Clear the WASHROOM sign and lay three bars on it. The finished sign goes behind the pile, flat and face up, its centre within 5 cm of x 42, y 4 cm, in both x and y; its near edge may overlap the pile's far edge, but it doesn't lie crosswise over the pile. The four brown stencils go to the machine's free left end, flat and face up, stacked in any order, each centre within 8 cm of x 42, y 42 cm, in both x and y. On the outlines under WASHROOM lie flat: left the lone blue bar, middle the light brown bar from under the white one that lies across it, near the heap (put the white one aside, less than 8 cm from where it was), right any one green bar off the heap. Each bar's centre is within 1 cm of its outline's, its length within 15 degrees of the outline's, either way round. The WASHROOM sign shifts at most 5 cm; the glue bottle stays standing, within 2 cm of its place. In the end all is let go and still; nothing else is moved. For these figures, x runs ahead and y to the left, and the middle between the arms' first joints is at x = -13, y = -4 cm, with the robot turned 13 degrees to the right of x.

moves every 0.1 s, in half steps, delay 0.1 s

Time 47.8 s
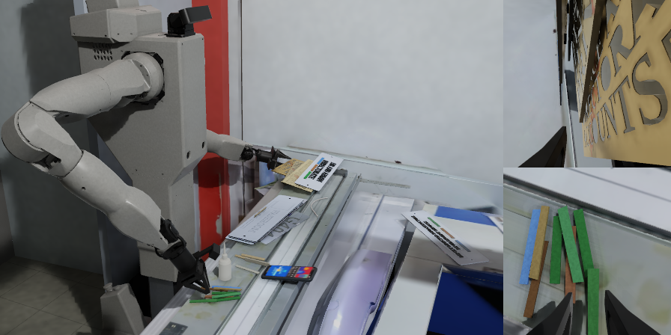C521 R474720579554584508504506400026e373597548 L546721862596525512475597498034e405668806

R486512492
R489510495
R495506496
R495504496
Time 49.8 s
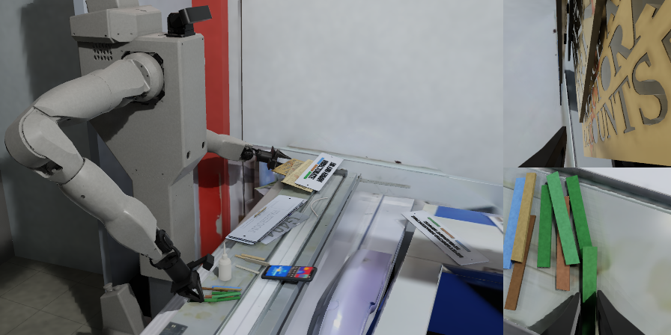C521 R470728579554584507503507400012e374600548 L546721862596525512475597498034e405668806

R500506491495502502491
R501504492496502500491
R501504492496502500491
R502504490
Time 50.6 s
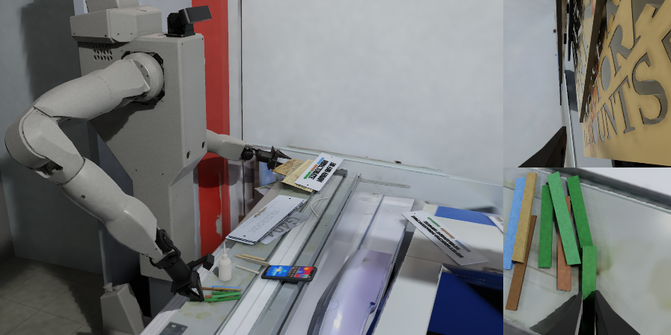C521 R470728579554584506502505400010e374600548 L546721862596525512475597498034e405668806

R499456497
R505452498
R508458497
R503476497
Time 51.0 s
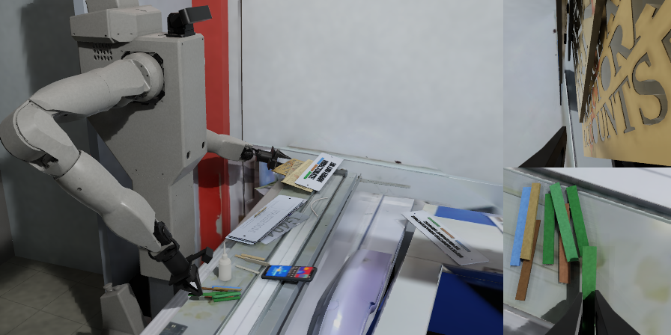C521 R469722578553585505502504400010e372596548 L546721862596525512475597498034e405668806

R502488501
R504496502
R504496502
R504496502
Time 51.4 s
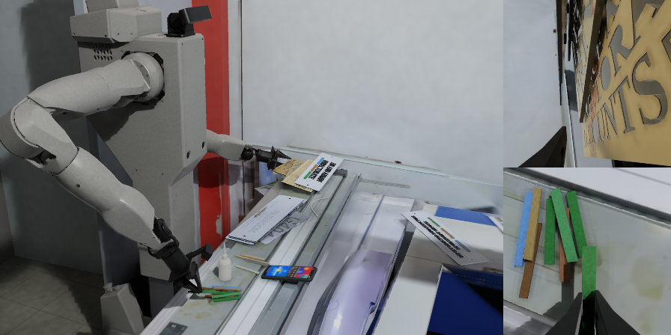C521 R469720577553585504502504400010e371594548 L546721862596525512475597498034e405668806

R504496502
R504496502
R504498502
hold
hold
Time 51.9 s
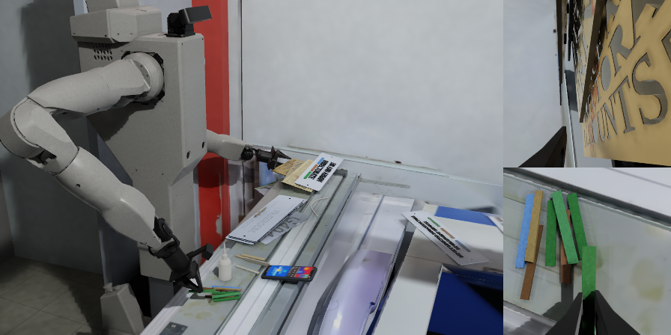C521 R469720577553585504502504400010e371594548 L546721862596525512475597498034e405668806

hold
R508492506500498500491
R516484514500496500491
R531472524501492498491
R540468533501490498491
R549464537501490498491
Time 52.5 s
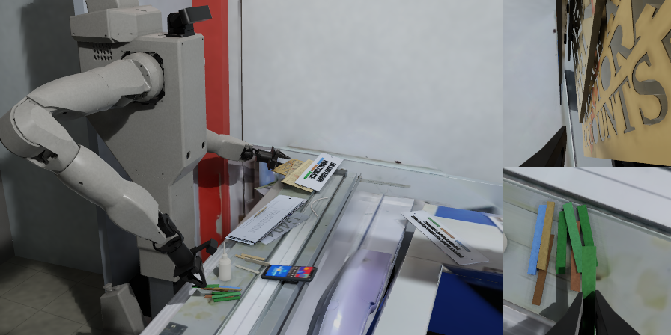C521 R473716580552585506505504400010e372594548 L546721862596525512475597498034e405668806

R553464543501488498491
R554466546501488498491
R554466546500488500491
R553466548500488500491
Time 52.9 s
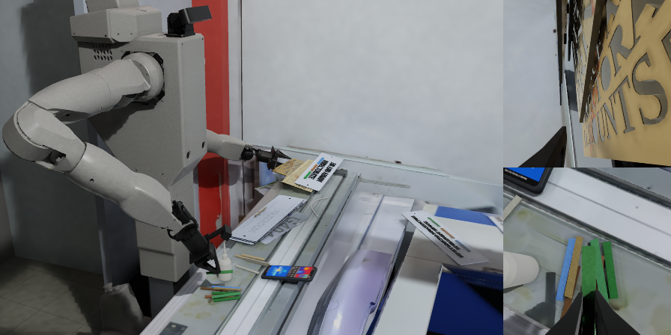C521 R482709588552585510513505401010e375597548 L546721862596525512475597498034e405668806

R554464546501488498491
R552466545501488498491
R552466545503488499491
R554466546503488499491
